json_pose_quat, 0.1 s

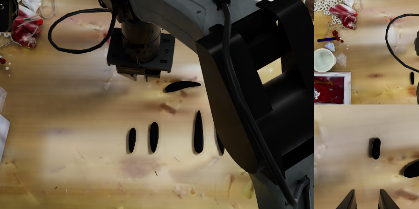R 342 43 52, 2 4 -100, -10 -99 -4, 22. L 276 225 321, 49 1 -87, -1 -100 -2, 98. Camera -17 0 693, 43 2 -90, 2 -100 -1
{"right": {"position": [0.342, 0.043, 0.052], "rotation": [0.019, -0.998, 0.051, -0.009], "gripper": 0.022}, "left": {"position": [0.276, 0.225, 0.321], "rotation": [0.006, -0.968, 0.009, -0.251], "gripper": 0.098}}

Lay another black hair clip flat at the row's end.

{"right": {"position": [0.379, 0.033, 0.042], "rotation": [0.018, -0.998, 0.052, -0.021], "gripper": 0.021}}
